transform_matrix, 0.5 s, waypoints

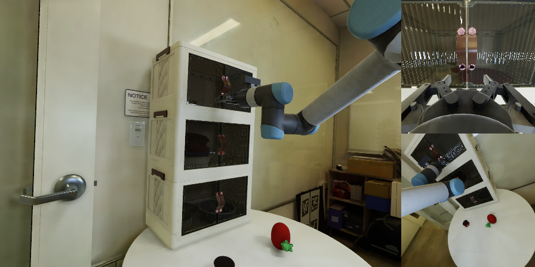R 822 -3 609, 100 3 0, 3 -100 0, 85. Camera 148 578 471, 83 -56 -1, -56 -83 4
matrix: 0.003 0.026 1.000 0.822 -0.003 -1.000 0.026 -0.003 1.000 -0.003 -0.003 0.609; gripper: 0.085

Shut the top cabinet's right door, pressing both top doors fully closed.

matrix: 0.004 0.026 1.000 0.829 -0.001 -1.000 0.026 -0.002 1.000 -0.001 -0.004 0.610
